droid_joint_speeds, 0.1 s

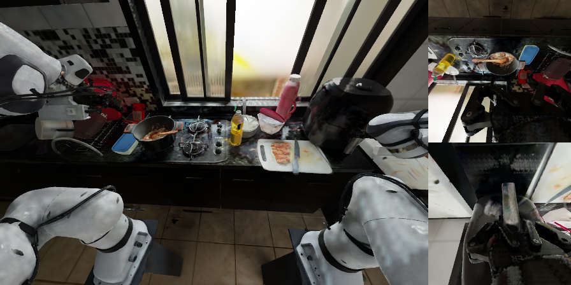R joints 76 -34 -117 -139 -6 183 -49, 515 -726 150, 64 0 -77, 0 100 0, 47. L joints 0 -64 11 -160 6 127 1, 353 445 414, 51 -1 -86, -3 100 -3, 87. Camera -107 -5 717, 70 7 -71, 6 -100 -4

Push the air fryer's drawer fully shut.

[-1.52, 0.18, 1.28, -0.41, -0.01, -0.44, -0.02, 0.13, 0.00, 0.00, 0.00, 0.00, 0.00, 0.00, 0.00, 0.00]
